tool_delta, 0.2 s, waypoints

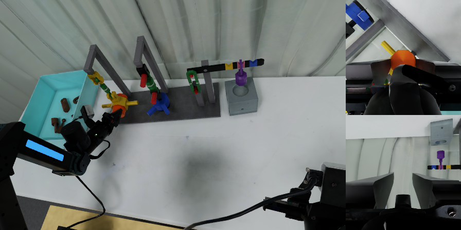R 145 459 103, 25 47 85, -96 0 28, 29. L -380 644 422, 39 34 85, -71 71 4, 46. Camera 705, -22 84 50, 97 26 0

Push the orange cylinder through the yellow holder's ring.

R500500500500500500501 L501501500500500500513
